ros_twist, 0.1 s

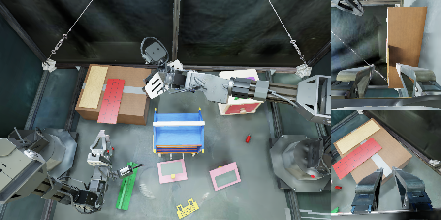R 238 90 199, 45 63 -63, 76 -64 -10, 16. L 57 240 107, 100 -6 0, 0 2 -100, 41. Camera -154 8 792, 42 3 -91, 3 -100 -1

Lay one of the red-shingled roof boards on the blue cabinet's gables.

right_twist: {linear: {x: 0.000, y: 0.000, z: 0.000}, angular: {x: 0.00, y: 0.00, z: 0.00}}
right_gripper: {position: 0.016}
left_twist: {linear: {x: 0.043, y: 0.001, z: 0.003}, angular: {x: 0.01, y: 0.00, z: 0.05}}
left_gripper: {position: 0.042}
